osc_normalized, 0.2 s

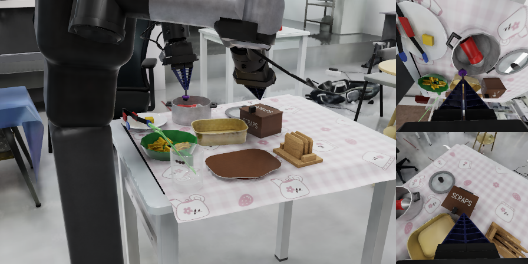R 479 12 132, 48 43 -76, 67 -74 1, 0. L 315 216 128, 4 -25 -97, 98 20 -1, 6. Camera -142 -1011 495, 35 86 -37, 93 -38 -1

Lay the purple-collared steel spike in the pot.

[0.000, 0.000, 0.000, 0.000, 0.000, 0.000, 1.00, 0.013, -0.006, -0.141, 0.000, 0.000, -0.001, 1.00]
